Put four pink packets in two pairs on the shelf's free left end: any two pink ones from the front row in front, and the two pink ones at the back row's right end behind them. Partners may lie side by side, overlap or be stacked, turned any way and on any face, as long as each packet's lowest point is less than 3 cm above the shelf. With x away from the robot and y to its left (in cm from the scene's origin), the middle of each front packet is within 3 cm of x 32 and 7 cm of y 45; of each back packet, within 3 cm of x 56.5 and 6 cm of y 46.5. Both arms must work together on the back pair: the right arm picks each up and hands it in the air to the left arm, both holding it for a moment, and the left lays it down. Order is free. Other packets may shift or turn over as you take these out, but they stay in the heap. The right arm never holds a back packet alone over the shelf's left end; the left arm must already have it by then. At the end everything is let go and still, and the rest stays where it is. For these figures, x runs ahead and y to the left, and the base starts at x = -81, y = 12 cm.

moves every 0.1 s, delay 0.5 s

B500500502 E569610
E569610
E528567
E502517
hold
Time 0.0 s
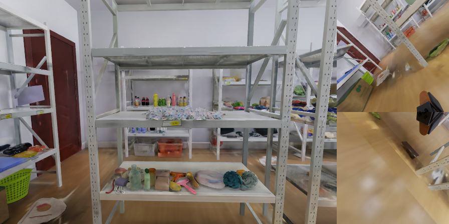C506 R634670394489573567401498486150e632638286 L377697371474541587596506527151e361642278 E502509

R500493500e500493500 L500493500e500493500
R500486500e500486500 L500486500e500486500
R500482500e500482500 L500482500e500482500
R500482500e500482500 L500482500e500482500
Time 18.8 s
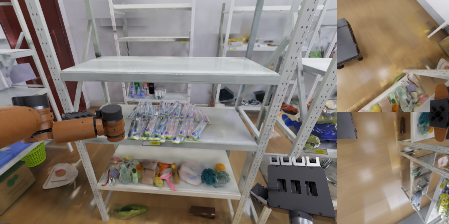C528 R594616340540585533425551458047e615634234 L386628432486599507401486495045e381580370 E514528

B516485488
B516485488
B516485489
B517485489
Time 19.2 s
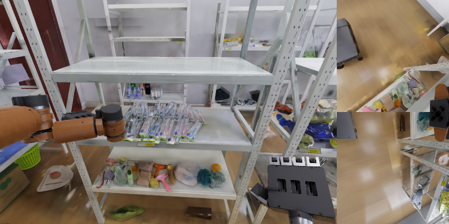C528 R598620340540585533425551458047e618638234 L389632432486599507401486495045e385584371 E514528

B517485489
B517485488
B516485488
B516485488
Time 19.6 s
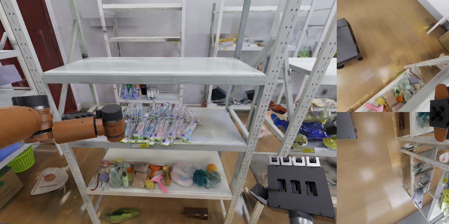C529 R595618335540585533425551458047e616637230 L385630426486599507401486494045e381582365 E514528

B516485488
B516485488
B516485488
B516485488
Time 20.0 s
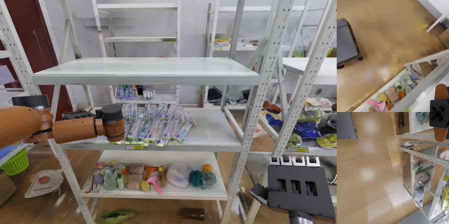C528 R596618343540585533425551458047e616636238 L387629435486599507401486495045e383582374 E514528

B516485488
B516485488
B516485489
B516485489
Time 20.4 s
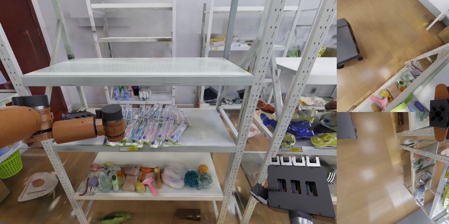C528 R595618340539585534425551457047e617637235 L384630429486599506401486494045e381582368 E514528

B516485489
B517485488
B517485488
B517486488
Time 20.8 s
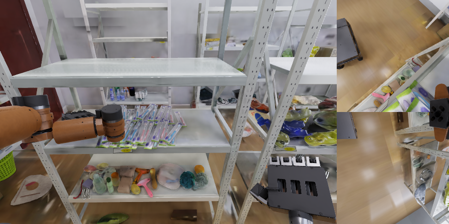C529 R598624340540585534425551458047e620642235 L388635430486599506401486494045e385588368 E514528

B516485488
B516486488
B516485488
B516485488
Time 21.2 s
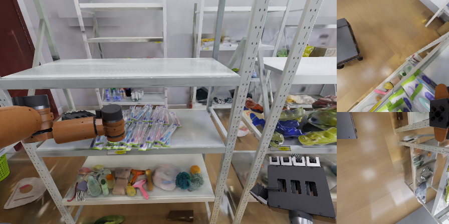C528 R594617340540585533425551458047e615636234 L385629432486599507401486495045e381581370 E514528

B516485488
B516485489
B516485489
B516486488
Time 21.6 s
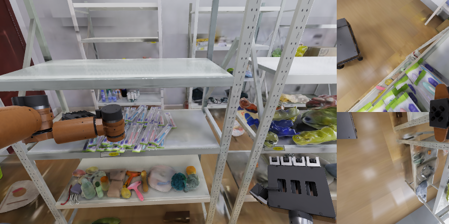C528 R594617343540585534425551457047e616636237 L384629432486599506401486494045e381581371 E514528

B516486488
B517486488
B517485488
B513489491
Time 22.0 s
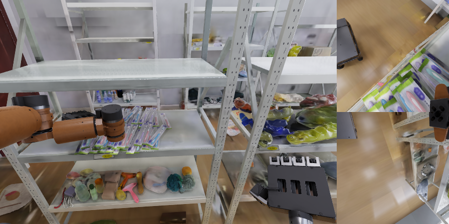C528 R595620341540585533425551458047e616639236 L385632432486599507401486495045e381584371 E514528

B509492494
B506496496
hold
hold
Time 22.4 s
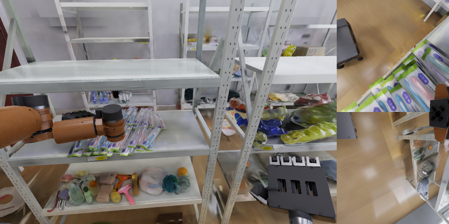C528 R599617344540585533425551459047e619636238 L391629438486599507401486496045e386581376 E514528

hold
hold
hold
hold
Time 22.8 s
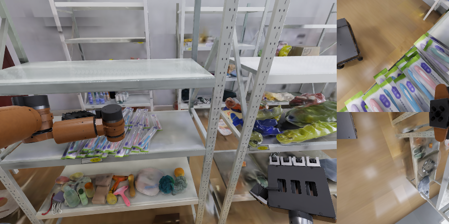C527 R593615342540585534425551458047e614634237 L383627432486599506401486494045e379579371 E514528

L504508502500500499500
L507516503500500498500
L507522502500500497500
L506525503
L503520501
L501514499
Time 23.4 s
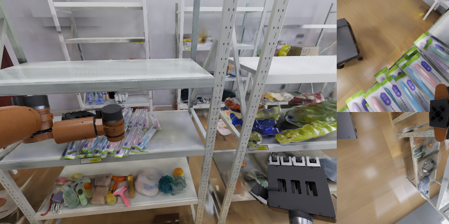C527 R592615342540585534425551457047e614634237 L383627432486599507401486494045e379579370 E514528

L500510500
L500507499
L500503499e500507497
Le499505498
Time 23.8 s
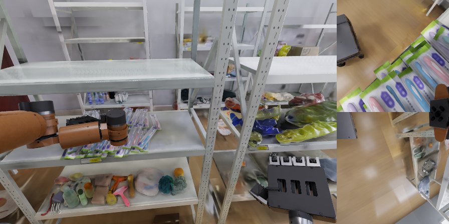C527 R592615342540585534425551458047e614634237 L385636434489599507401489494045e383584369 E514528

hold
hold
hold
L499500500500499499494
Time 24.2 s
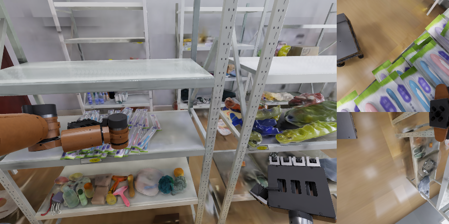C527 R592615342540585534425551457047e614634237 L385640433489599507401489494045e384587368 E514528

L499501500500499500494
L499502500500500500493
L499503500500500500493
L499502500500500500494
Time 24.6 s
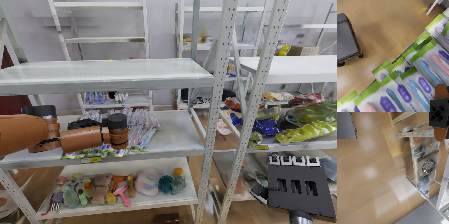C527 R592615342540585534425551457047e614634237 L385640433489599507401489494045e384588367 E514528

L499503500500500500494
L499502500500500500488
L500501500500500500490
L500501500
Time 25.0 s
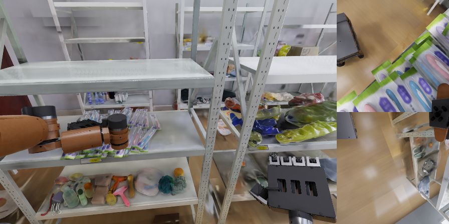C527 R592615342540585534425551457047e614634237 L385641433489599507401489493031e384588367 E514528

hold
L499496499
L500492500
L500486501
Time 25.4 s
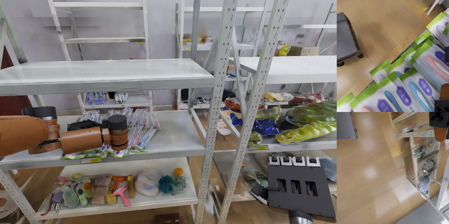C527 R592615342540585534425551458047e614634237 L385642434489599507401489494015e384589367 E514528

L500481500
L500481500
L500484501
L500491501e496500500
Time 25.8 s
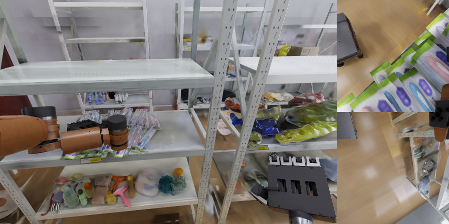C527 R592615342540585534425551457047e614634237 L385641433489599507401489494014e383588367 E514528

L500497500e498503499
hold
hold
hold
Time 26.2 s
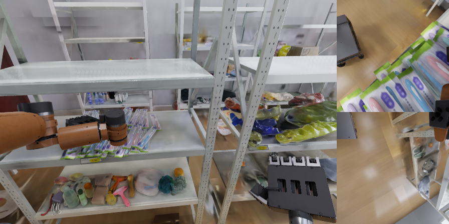C527 R592615342540585534425551458047e614634237 L385634433489599507401489494014e382585369 E514528

L486496500500501501500
L472493500501503502500
L456494498501502502500
L446496495500501502500
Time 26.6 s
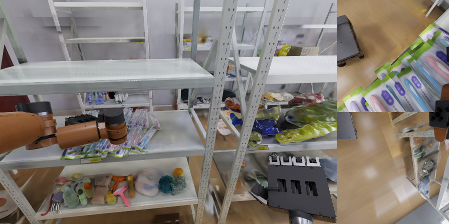C527 R592615342540585534425551458047e614634237 L385633433489599507401489494014e380585369 E514528

L442498494
L441500493
L441500492
L442500492
L441500492
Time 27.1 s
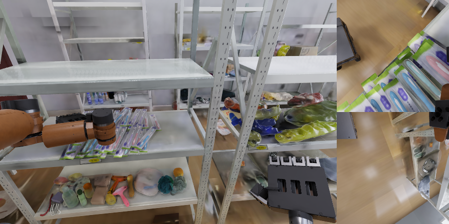C527 R592615342540585534425551457047e614634237 L371631433487599508401487497014e367581368 E514528

L441500491
L442502491
L444503491500500500500
L451509490500502499500
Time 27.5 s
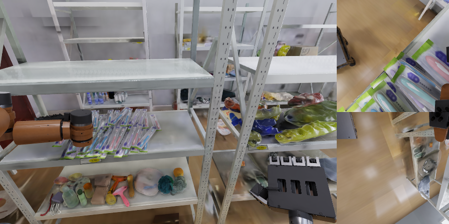C527 R592615342540585534425551457047e614634237 L346631430487599508401487497014e348571363 E514528

L457515489499503499500
L466522488498504499500
L474526488499505498500
L483523491499503498500
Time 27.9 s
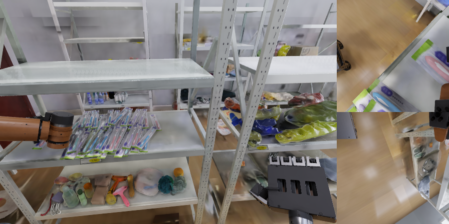C527 R592615342540585534425551458047e614634237 L322632427487599509401488497014e335560357 E514528

L491519495
L498513499
L500509499
L500504500500500500511
